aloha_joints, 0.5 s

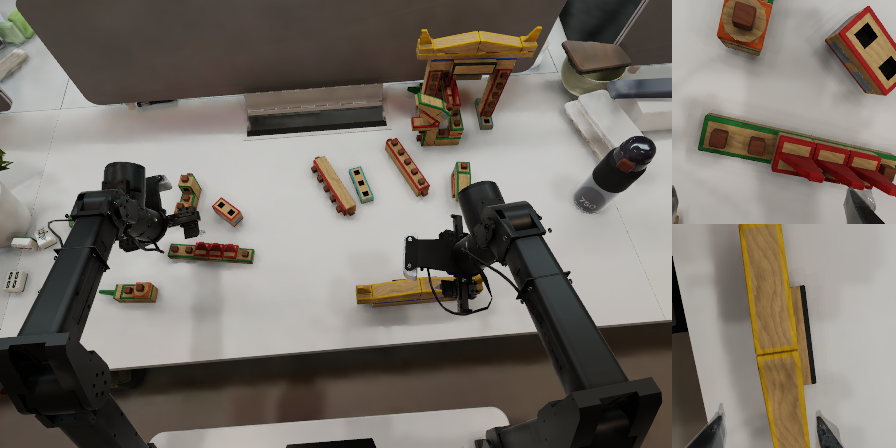R joints 6 93 83 -73 -15 -76, 308 -226 145, 7 26 -96, 99 -12 4, 44. L joints 0 112 98 -57 5 -7, 446 290 112, 29 -10 -95, 10 -99 14, 80. Camera 39 -28 903, 46 -1 -89, -7 -100 -2
[0.006, 1.946, 1.705, -1.000, 0.092, -0.121, 0.92, 0.110, 1.623, 1.449, -1.279, -0.264, -1.325, 0.50]

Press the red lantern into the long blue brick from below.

[-0.062, 2.163, 1.854, -0.799, 0.292, 0.599, 0.93, 0.110, 1.621, 1.446, -1.279, -0.264, -1.325, 0.50]
